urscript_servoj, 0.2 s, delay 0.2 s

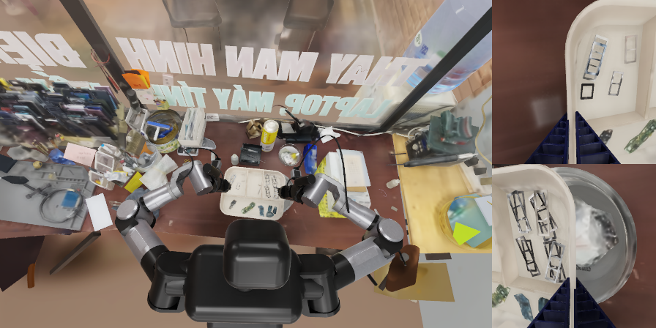R joints -45 -73 46 -121 -77 65 -29, 328 -175 129, 18 31 -93, -8 -94 -33, 7. L joints -52 53 -45 -111 70 82 33, 355 101 128, 12 -27 -96, -9 -96 26, 9. Camera 68 7 1322, 33 -1 -94, 2 -100 1
servoj([-0.7801, -1.2708, 0.8041, -2.1148, -1.3484, 1.1413, -0.5062]) # right
rq_move(239) # right
servoj([-0.9016, 0.9189, -0.7769, -1.9445, 1.2140, 1.4266, 0.5790]) # left
rq_move(232) # left

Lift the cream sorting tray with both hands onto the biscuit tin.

servoj([-0.7194, -1.3740, 0.7543, -1.9585, -1.5292, 1.0888, -0.8304]) # right
rq_move(255) # right
servoj([-0.9756, 0.7453, -0.8284, -1.9073, 1.1054, 1.4817, 0.4011]) # left
rq_move(255) # left
